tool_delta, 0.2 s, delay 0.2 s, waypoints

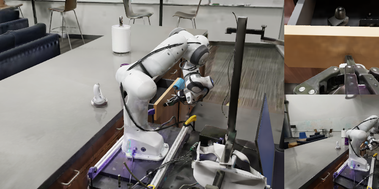R 149 874 1874, -77 57 29, 37 3 93, 0. Camera 865, 0 39 92, 100 0 0

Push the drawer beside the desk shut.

R512505537498503498501
